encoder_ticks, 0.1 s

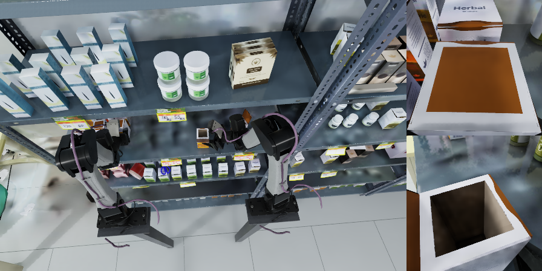R joints 20 113 38 39 -45 -26, 337 -61 65, 30 86 -41, 94 -33 -1, 63. L joints 11 110 27 56 11 5, 415 361 61, 90 -1 -43, -1 -100 1, 56. Camera -190 -27 974, 51 -2 -86, -7 -100 -2
2273,3329,2480,2497,1531,1757,63,2176,3298,2360,2690,2168,2103,56

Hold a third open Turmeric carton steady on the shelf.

2282,3329,2486,2525,1545,1764,57,2171,3314,2363,2709,2140,2095,69
